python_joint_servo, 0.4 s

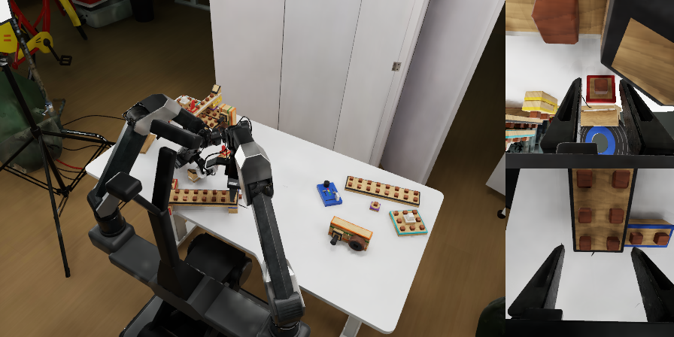R joints 48 144 -137 81 11 -71, 267 9 86, -9 15 -99, 87 49 0, 68. L joints -23 128 -77 47 29 75, 327 282 25, 8 49 -87, -99 16 -1, 41. Camera -457 -517 1042, 61 38 -69, 53 -85 0
right.servo_j([0.835, 2.513, -2.383, 1.413, 0.187, -1.236])
right.gripper.move(0.068)
left.servo_j([-0.395, 2.240, -1.336, 0.821, 0.501, 1.302])
left.gripper.move(0.041)

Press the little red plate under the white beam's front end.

right.servo_j([0.830, 2.555, -2.523, 1.512, 0.188, -1.243])
left.servo_j([-0.394, 2.250, -1.344, 0.828, 0.501, 1.302])
left.gripper.move(0.039)
